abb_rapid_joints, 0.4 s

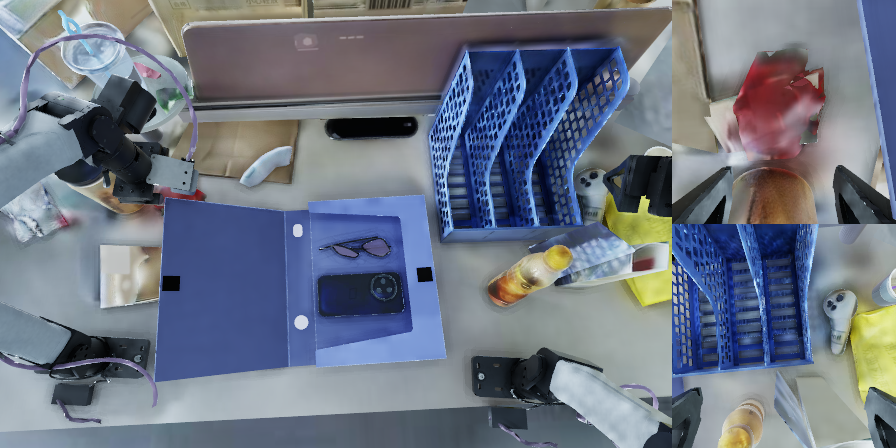R joints -13 74 91 -78 -6 -11, 277 -448 311, 48 -1 -88, -1 -100 1, 90. L joints -16 103 75 -61 1 74, 315 304 93, 0 -2 -100, -100 0 0, 55. Camera 65 -41 778, 27 1 -96, 5 -100 1
T_ROB_R: MoveAbsJ [-13.4,74.4,91.0,-78.4,-5.8,-11.5], vmax, fine, tool0;
T_ROB_R: g_MoveTo 89.6;
T_ROB_L: MoveAbsJ [-16.3,103.4,75.2,-61.1,1.1,73.7], vmax, fine, tool0;
T_ROB_L: g_MoveTo 54.8;

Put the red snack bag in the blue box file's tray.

T_ROB_L: MoveAbsJ [-15.0,108.0,69.9,-51.2,-0.4,76.6], vmax, fine, tool0;
T_ROB_L: g_MoveTo 55.7;
